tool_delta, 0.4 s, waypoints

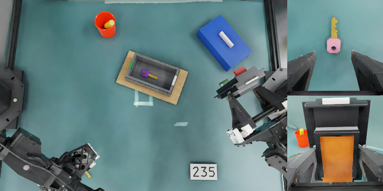R 215 548 129, -50 -1 87, 87 2 50, 48. L -185 724 -50, 3 100 -3, -75 0 -66, 44. Camera 769, -1 98 21, 100 1 0

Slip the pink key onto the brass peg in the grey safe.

R500500500500500500457 L494501533499494503501
